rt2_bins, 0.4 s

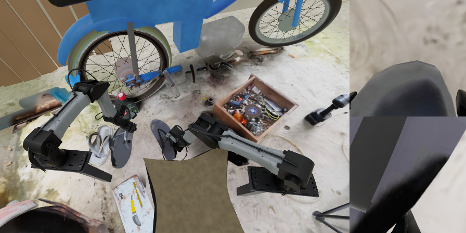R 252 -12 17, 16 27 -95, 86 -51 0, 0. L 354 337 38, 26 -13 -96, -43 -91 0, 90. Camera -115 -74 1042, 49 9 -87, 10 -99 -4

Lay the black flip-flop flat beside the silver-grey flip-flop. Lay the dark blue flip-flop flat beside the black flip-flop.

0 126 138 128 135 124 130 255 125 132 121 127 128 131 100
